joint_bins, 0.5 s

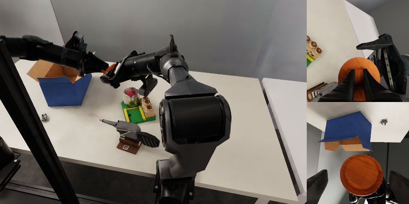R joints 18 67 -47 68 50 90, 232 -60 272, 33 84 -44, -94 33 -8, 94. L joints -23 79 -54 -84 44 35, 243 -20 274, 22 -92 -33, -34 -39 86, 12. Camera -316 -294 630, 75 15 -64, 20 -98 1

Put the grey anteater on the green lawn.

115 123 127 108 146 82 229 142 147 101 168 147 130 0
